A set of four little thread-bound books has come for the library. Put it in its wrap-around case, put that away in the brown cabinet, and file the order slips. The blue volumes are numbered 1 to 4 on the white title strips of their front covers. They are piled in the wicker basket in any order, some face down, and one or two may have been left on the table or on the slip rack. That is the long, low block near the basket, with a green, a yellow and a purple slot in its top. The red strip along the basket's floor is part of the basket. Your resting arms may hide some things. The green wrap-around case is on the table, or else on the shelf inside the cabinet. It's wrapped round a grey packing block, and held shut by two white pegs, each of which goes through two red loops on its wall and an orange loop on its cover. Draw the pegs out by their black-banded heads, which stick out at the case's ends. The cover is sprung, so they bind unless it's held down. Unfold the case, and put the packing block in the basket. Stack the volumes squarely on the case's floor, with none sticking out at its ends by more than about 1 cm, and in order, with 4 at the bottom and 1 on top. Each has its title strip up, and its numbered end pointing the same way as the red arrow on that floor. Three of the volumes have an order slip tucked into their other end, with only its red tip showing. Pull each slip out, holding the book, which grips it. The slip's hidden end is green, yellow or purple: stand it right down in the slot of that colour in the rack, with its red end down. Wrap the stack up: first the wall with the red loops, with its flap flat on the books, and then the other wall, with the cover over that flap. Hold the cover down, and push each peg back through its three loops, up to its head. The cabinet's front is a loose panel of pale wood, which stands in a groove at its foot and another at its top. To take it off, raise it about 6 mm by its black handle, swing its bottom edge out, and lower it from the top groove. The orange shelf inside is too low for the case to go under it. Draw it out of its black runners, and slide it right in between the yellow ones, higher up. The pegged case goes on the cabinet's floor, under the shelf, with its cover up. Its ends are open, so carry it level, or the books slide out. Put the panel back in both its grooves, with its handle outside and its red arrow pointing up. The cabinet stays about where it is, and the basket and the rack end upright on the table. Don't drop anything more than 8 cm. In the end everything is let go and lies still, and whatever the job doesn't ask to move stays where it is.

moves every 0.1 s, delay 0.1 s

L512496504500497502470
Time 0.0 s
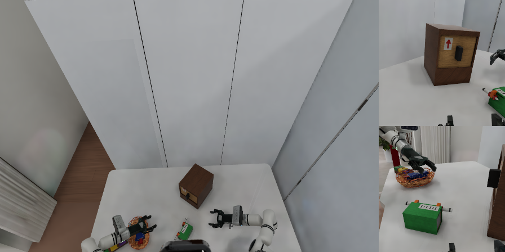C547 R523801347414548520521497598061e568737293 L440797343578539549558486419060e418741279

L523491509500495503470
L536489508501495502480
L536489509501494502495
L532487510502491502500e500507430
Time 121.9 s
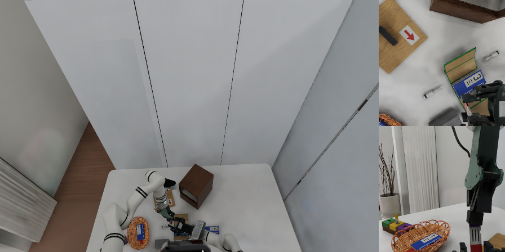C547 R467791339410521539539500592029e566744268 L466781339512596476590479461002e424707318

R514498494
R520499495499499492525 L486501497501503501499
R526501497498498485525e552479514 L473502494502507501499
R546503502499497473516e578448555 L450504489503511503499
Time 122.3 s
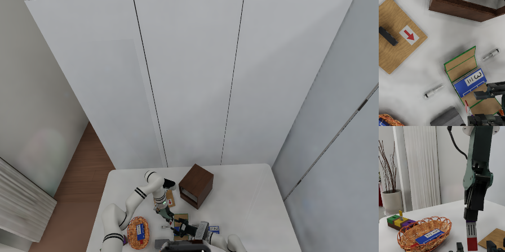C547 R473789335411529536537499593052e576736275 L461782338510597476587480456002e419708316

R562505506498496464500 L437506486504513504499
R560498513503495467500e535383623 L442506487503510505499
R557493523504497472500e501393596 L456504491502507504499
R548492526503499477500 L465503493503507502499
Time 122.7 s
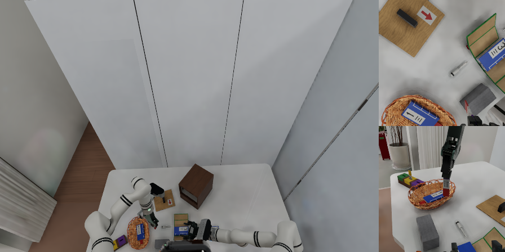C547 R491792332427563527529492595054e592709302 L441783333502598480580486441002e405710310

R534493516501497481500 L465503492502507502499
R530496504496497483500 L464503492502507503499
R532498501494498483500 L464503493502507503499
R533498500494498482500 L464503492502508503499
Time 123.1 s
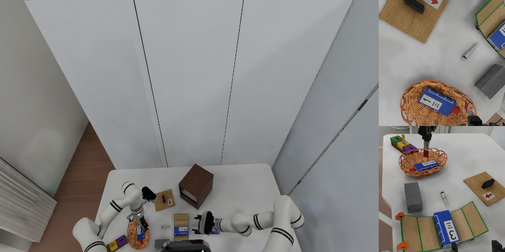C547 R503790336443579523519485597054e589688315 L428784330498599483573490432002e396710304

R534498499494498481500 L464503492502507503499
R535498498493498480500 L465503492502507503499
R534498498493497481500 L464503492502507503499
R531497499493497482500 L464503492502507503499
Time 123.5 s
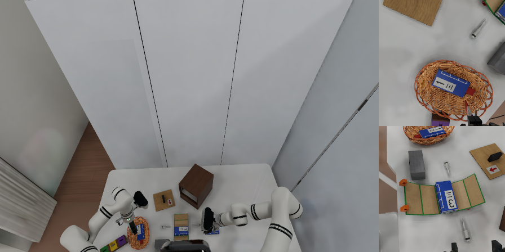C547 R516790335464592514508488599054e584677319 L414785326493599486564494424002e388708297

R530497500494498483500 L464503492502507503499
R527499499494497484500e489496505 L468505493501506503499
R526501498494496485500e492505505 L472508494501505503499
R527504495494496485500 L474509494501505503499
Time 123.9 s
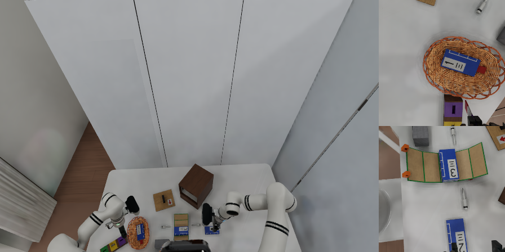C547 R527789336486599506501494600054e578672321 L402787324488599489557498418002e382706289

R528504494494496485500 L474509493501506502499
R514504497496497491500e496513504 L483508496501503501499
R504506497498499497500e505519500 L493508498
R503509495 L499508501
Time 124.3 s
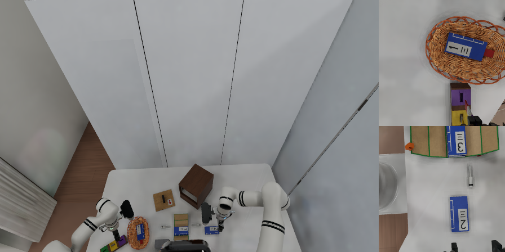C547 R534791336498600501497499600054e576675323 L395791322486599491553500415002e380706285

R504508496 L499508500
R501507499 L499508500
R501507498e507521498 L499508500
R501507498499500499500e508524497 L499508500
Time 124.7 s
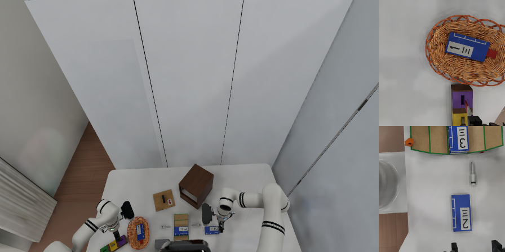C547 R534793336498600501497499600054e577680322 L395794322486599491553500415002e380708284

R505509495 L499509500
R503506495 L499506500
R499502498 L499502500
hold
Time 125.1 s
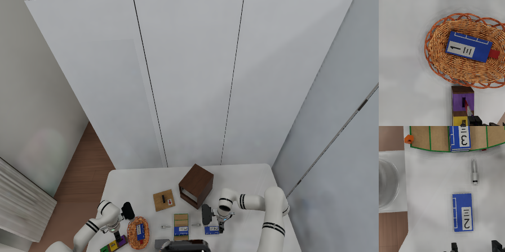C547 R535795335500600500497500600054e579684322 L395796322486599491553500415002e381709284

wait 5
L499502500
L499505500
L499506500
L500506499
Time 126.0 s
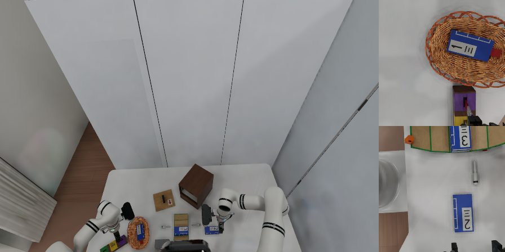C547 R535795335500600499497501600054e578684322 L394797322486599491553500415002e381709284

L501506500
L501506500
L501506500
L501506500
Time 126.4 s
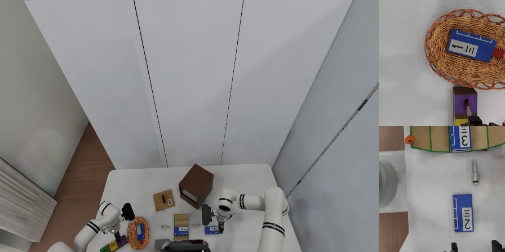C547 R535795335500600499497501600054e578684322 L394799322486599491553500415002e381710284

L501506500
L501505500
L501505500
L501506500
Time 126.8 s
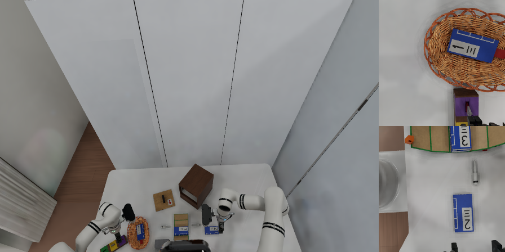C547 R535795335500600499497501600054e578685322 L395801322486599491553500415002e382711284

L501506500
L501506500
L500506500
L500506500
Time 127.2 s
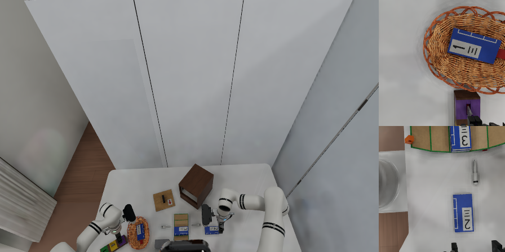C547 R535795335500600499497501600054e578685322 L395804322486599491553500415002e383712284

L501506500
L501506500
L501504500500500500514
L501501499500500500514
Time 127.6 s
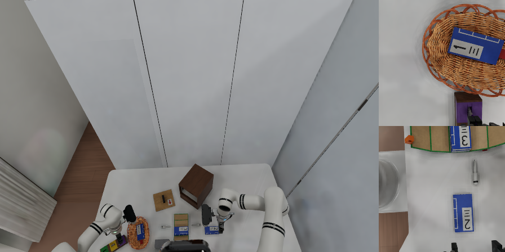C547 R535795335500600499497501600054e578685322 L394806322486599491553500415004e383713283

L501500500500500500511
hold
hold
hold
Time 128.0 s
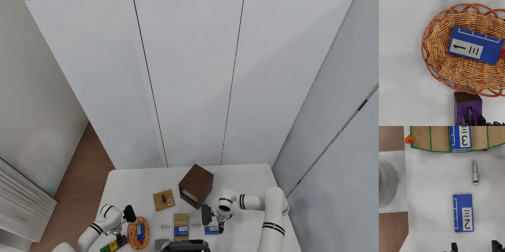C547 R535795335500600499497501600054e577686322 L395806322486599491553500415014e383713283

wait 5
R493511500 L500496500
R485521500 L500491500
R476533499 L500488500
R473540499e479546499 L499488501
R480532497e487542495 L501484501500497500540
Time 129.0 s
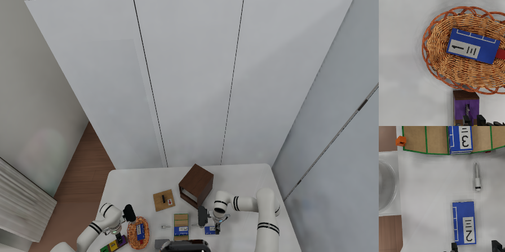C547 R528806337500600501498499600054e572694323 L395802322486599491553500415014e382712284

R492523492 L503479501501495500540
R498517497 L516480502505479500528
R498517500 L527483503507463499509
R498517499e498520493 L534486503507460497500
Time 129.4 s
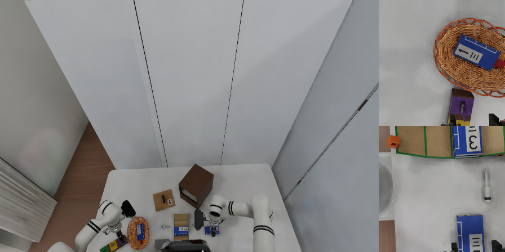C547 R526815336500600499498501600054e569704321 L401794323489599493578504437054e383712284

R498516499e499521491 L534487502507460497500
R499510497500500500475 L534487502506460497500
R499504498500500500475 L534486502505460496500
R499500500500500500483 L532490503504462496500
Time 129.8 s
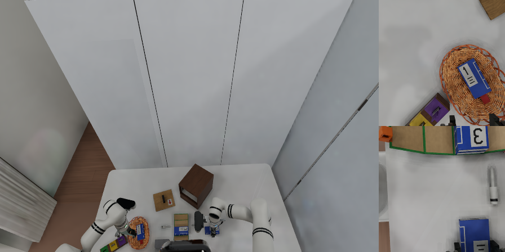C547 R526819335500600500498500600042e569709320 L414788324496600497600504496054e387717285

R499500500500500500488 L531494503504465496500
R499500500500500500488 L519506501502480498500
R499500500500500500488 L507517500501496499500e501504496
Re502505497 L500513499e497499496
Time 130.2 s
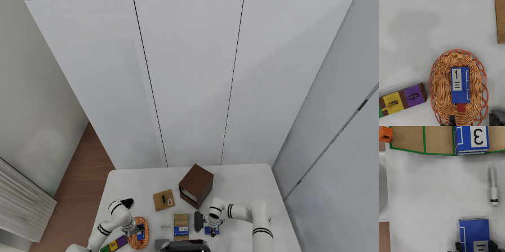C547 R526819335501600500498500600042e569709319 L423790325500600500597500526054e391722286

Re502505497 L498504500
hold
hold
hold
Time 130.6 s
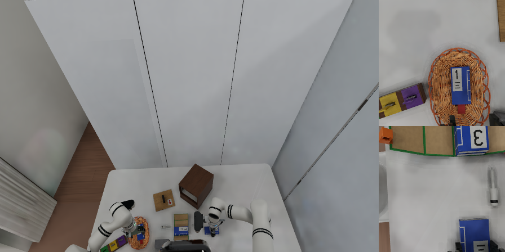C547 R526819335500600500498500600042e569710319 L422791325500600500597500526054e391722285

R500497501
R500495501
R500493501
R500492502
R496486502
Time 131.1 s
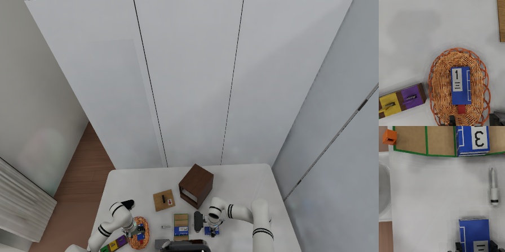C547 R526817335501600499497501600042e569709320 L422791325500600500597500526054e390722285

R492480502
R471478502
R454479502
R439480499
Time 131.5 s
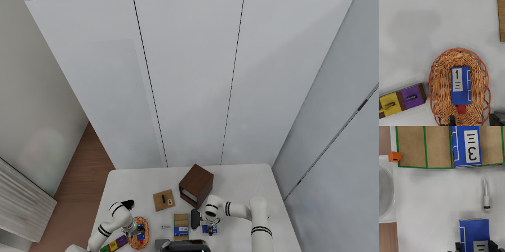C547 R516809335501600500499500600042e562706322 L422791325500600500597500526054e390722285

R440481497
R440481496e449501501
R439481495e447499496
R446488494
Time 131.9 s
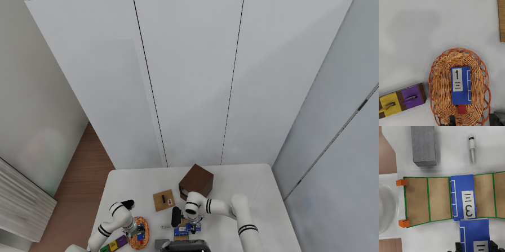C547 R493802335500600500499500600042e543705323 L422791325500600500597500526054e390722285

R450492495
R470504495
R487515495
R498512497
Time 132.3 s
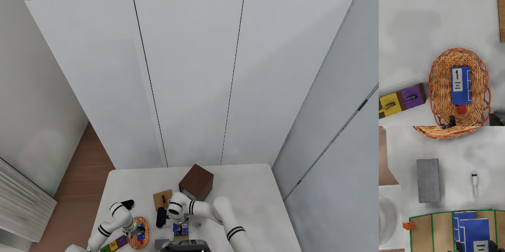C547 R481803334501600500498500600041e529705321 L422791325500600500597500526054e390722285

R498504499
R498500499
hold
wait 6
R500513501
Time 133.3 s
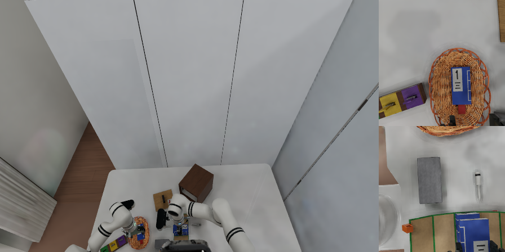C547 R480804334501600500498500600042e528707319 L422791325500600500596500526054e390722285

R501526501
R501524499
R499516497
R499507499
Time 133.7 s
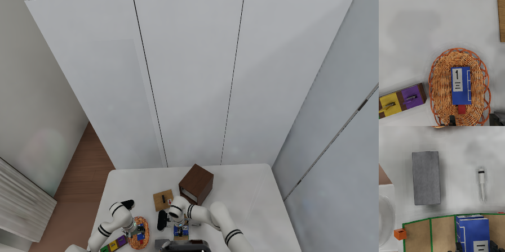C547 R480812334500600500498500600041e526710317 L422791325500600500596500526054e390722285

R501503499
hold
hold
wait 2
R500500501501500500519 L499504504
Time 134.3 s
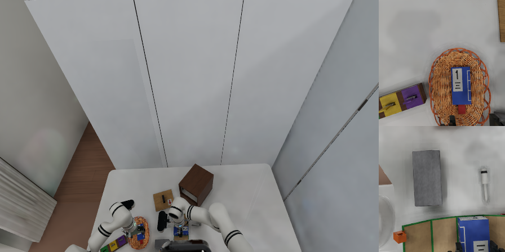C547 R480813334500600499498501600041e526710316 L422791325500600500596500526054e391722285

R500500501501500500519 L497508509
R500500501500500500515 L497510512
L499510512
L500512511
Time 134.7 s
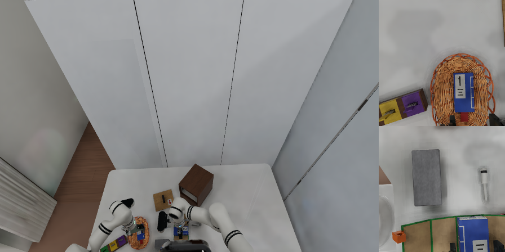C547 R481813334501600500498500600059e526710317 L420795329500600500596500527054e391722286

L500514511
Re500494503 L500515511
Re500493504 L500515511
R499495501 L501515507
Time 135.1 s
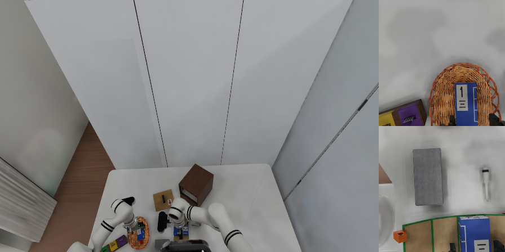C547 R480813334500600500497500600059e526709317 L419801333500600500596500527054e393723287

R501493501 L501516504
R502492501 L502516501
R502492501 L502517499
R503486500 L502517499
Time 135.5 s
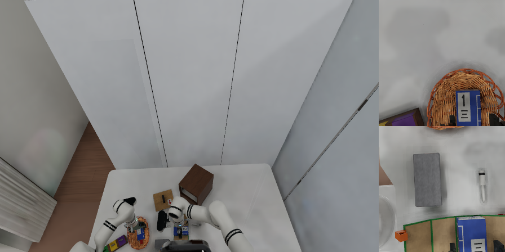C547 R480810334500600500498500600059e528707319 L419807334500600501596500527054e395725287

R505480500 L502517499
R526477501 L502517499
R546476501 L502517499
R563479505 L502510499499500500475
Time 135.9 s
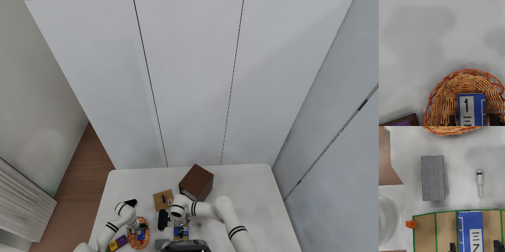C547 R487800333499600500496500600059e538703323 L419814334500600501596500527054e396727287

R564482506 L502503499499500500475
R565483502 L502500500500501499483
R564483500 L502500500500501499488
R564483499 L501500499500500500488
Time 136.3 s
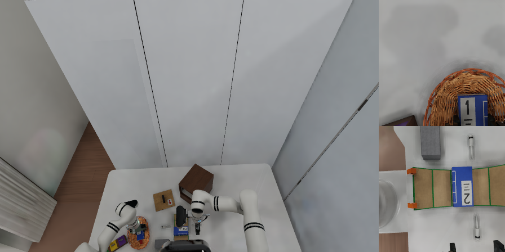C547 R510792335499600501496499600059e561696325 L419815334500600500596500526042e397727287

R564483498 L501500499500500500488
R553487497
R541491496498502499500
R521497494e517496492
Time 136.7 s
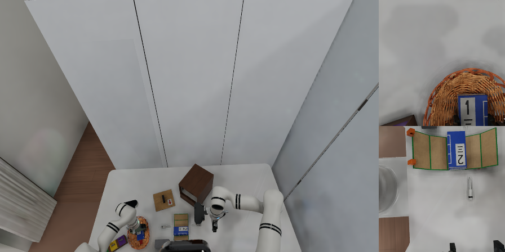C547 R529786336499600502496498600059e577691322 L419815334500600500596500527042e397727287

R510501494
R503503492
R502503491
R502503492
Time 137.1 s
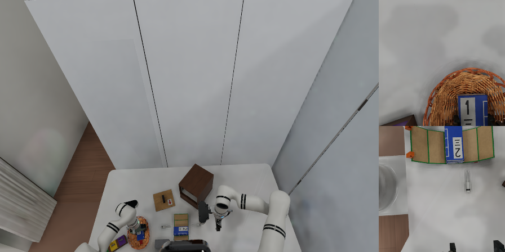C547 R531785336499600502498498600059e581690320 L419815334500600500596500527042e397727287

R502503492
R501502495
R500501497
hold
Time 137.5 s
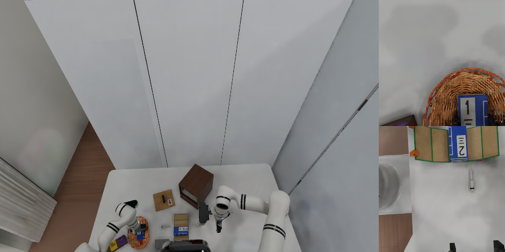C547 R531786334500600500497500600059e581690320 L420815334500600500596500527042e397727287

hold
hold
R496497497499503507473 L500495500
R491494495499505514473 L500489500
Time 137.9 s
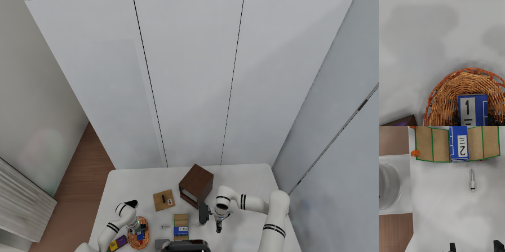C547 R529785334496600499498501600050e584691317 L420814334500600500597500526042e397727287

R489491493497509523482 L499486501
R486488491496511530500 L498485502
R487488489494513532500 L499480502
R488489487492513532500 L500474502
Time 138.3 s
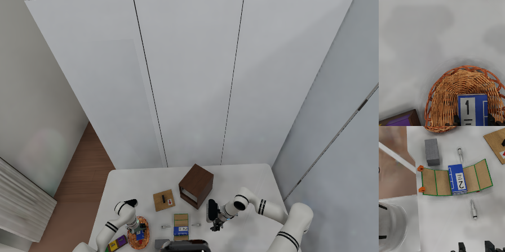C547 R522780331457590498507506600033e598695303 L420808333500600500596500526041e395725287

R486488487490513533500 L513466501502508490490
R484488486489512533500 L527461500504517480490
R480487484487510534500 L532463497505519475490
R478486484486508535500e484554466 L536467496506520472490
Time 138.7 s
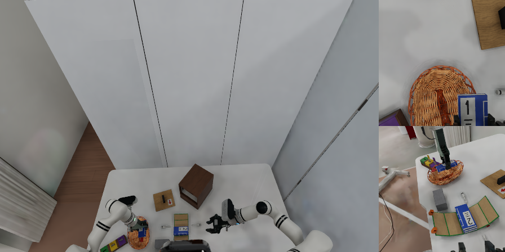C547 R516774327421561497514522597033e604709285 L430794333524597502597476504041e390722284

R477484484486507535500e473554477 L538468496509520471490
R475483482486505535500 L538468496511519471490
R473482485487503534500 L539468496513517471490
R472482488488501532500 L540468496514516471490
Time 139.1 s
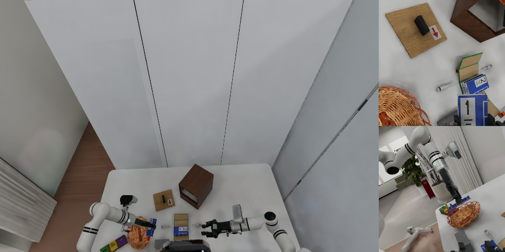C547 R508769322402518498506544590033e594726279 L446781331562578503575442469041e388724278

R471486492493500520500 L541468496516514471490
R470491495497499508500 L541467496518513471490
R484496499 L541467496519511471490
R496500499e495504496 L541466496520510471490
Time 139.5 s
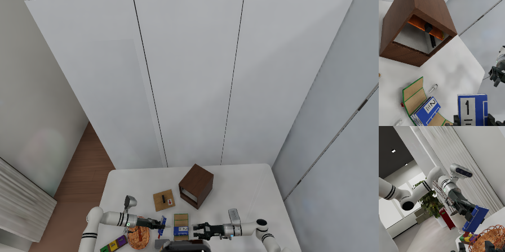C547 R498765320400500497497550587033e585734281 L463767330589546504538432438041e394730274

Re497503496 L541466496521507470490
R499500497 L541465496522505470490
L533472497517503476490
L525478498512503482490
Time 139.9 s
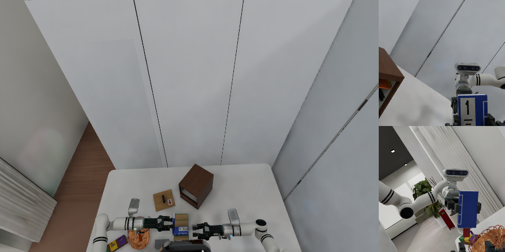C547 R498766320400500497498550587033e584735280 L478755328600508504508446416041e404737274

L512487500506501491490
L504495500501500497490
hold
hold
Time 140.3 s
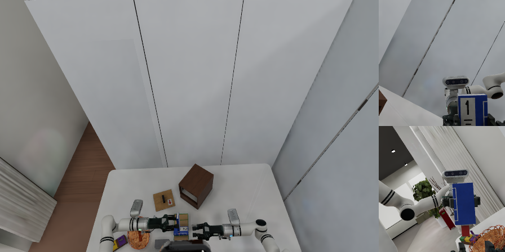C547 R498766320400500497497550587033e584735280 L481752327600500503502450413041e408739275

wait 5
R491500500
R482499501
R469498502501499500500
R460498502
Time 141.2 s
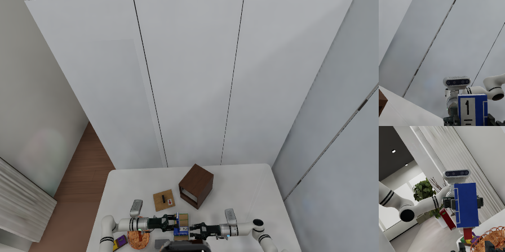C547 R492765320400500496497550587033e582736280 L481752328600500503503450414041e408739275

R467498501
R479499500
R485501501
R484500500e489505500
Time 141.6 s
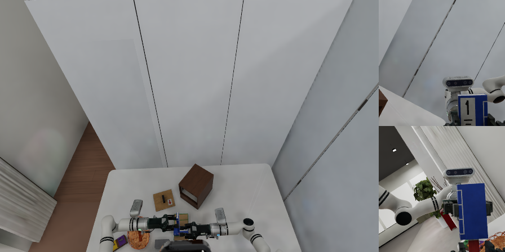C547 R481765320400500496496549587033e578738280 L481752328600500503503450414041e408739275

R490500500501499500474
R496500500501499500474
R500501500500500500484
R500501500500500500492
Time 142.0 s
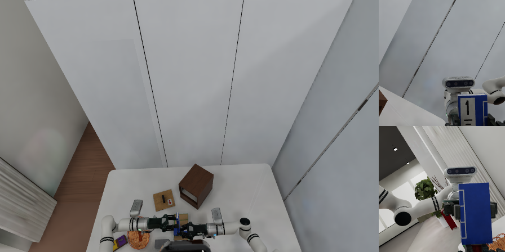C547 R479764320400500495496549587015e576739280 L481752328600500503502450414041e408739275

R500501500500500500492
R500500500500500500492
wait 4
R500508496
R501516492
